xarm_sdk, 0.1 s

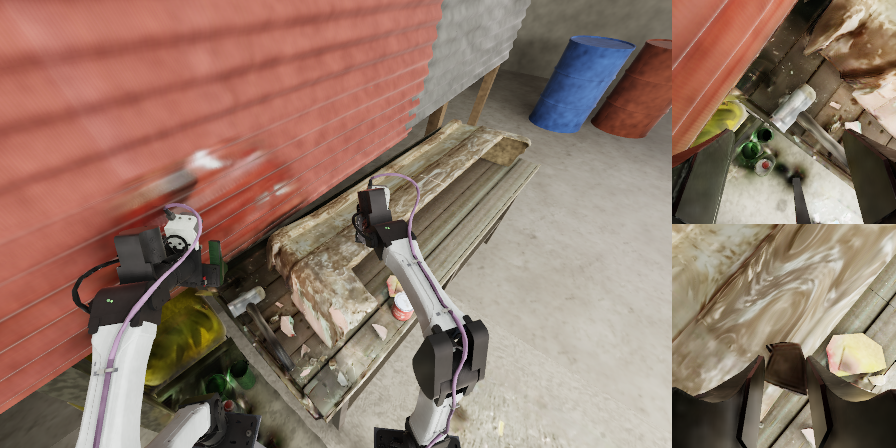R 466 -108 272, 79 1 -61, 1 -100 -1, 33. L 278 291 323, 85 -1 -53, -2 -100 0, 87. Camera -86 -47 869, 70 5 -71, 8 -100 1
right.set_servo_cartesian([466.4, -108.0, 272.2, -179.3, -52.6, 0.2])
right.set_gripper_position(326)
left.set_servo_cartesian([277.7, 290.6, 323.3, 179.9, -57.9, -0.9])
left.set_gripper_position(850)

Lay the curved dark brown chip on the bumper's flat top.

right.set_servo_cartesian([505.0, -122.1, 265.6, -180.1, -53.0, -0.7])
right.set_gripper_position(286)
left.set_servo_cartesian([277.7, 290.6, 323.4, 179.9, -57.9, -0.9])
